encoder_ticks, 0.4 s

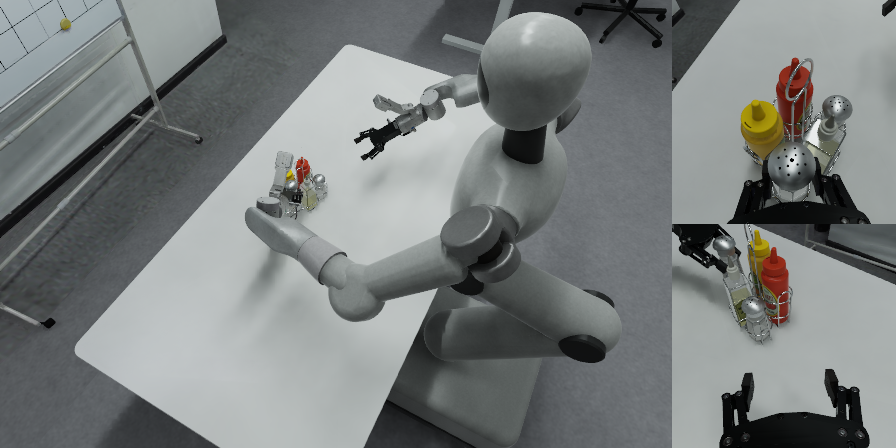R joints 20 72 -52 -103 59 4 12, 460 -207 135, 63 60 -49, 69 -72 0, 70. L joints -50 20 50 -50 -19 12 -55, 574 43 111, 26 -77 -58, -95 -32 0, 38. Camera 3 788 1232, 28 -51 -81, -87 -49 0
2279,2866,1452,882,2715,2094,2185,70,1484,2279,2613,1478,1835,2190,1422,38

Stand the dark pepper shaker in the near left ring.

2279,2866,1452,882,2715,2094,2185,71,1491,2254,2622,1539,1844,2143,1427,22
